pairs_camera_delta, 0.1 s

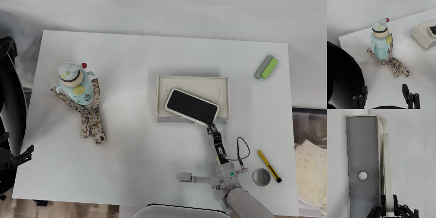R 143 43 1035, -28 -91 29, -1 -30 -95, 13. L -378 90 856, 38 -51 77, 89 42 -16, 70. Camera 1081, 0 -30 -95

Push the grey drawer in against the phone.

R: position x=+0 y=-2 z=-4 rotation rx=+0.1 ry=+0.0 rz=+0.0 grip=-13
